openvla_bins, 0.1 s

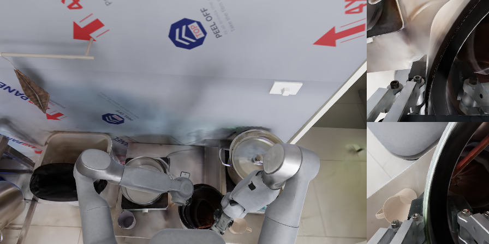R 172 493 1177, -8 58 81, -83 -49 26, 23. L -8 409 1223, 0 48 88, 98 17 -9, 25. Camera 1550, 1 -50 -87

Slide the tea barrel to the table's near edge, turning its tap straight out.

131 125 130 129 123 118 0 128 134 125 126 122 117 0
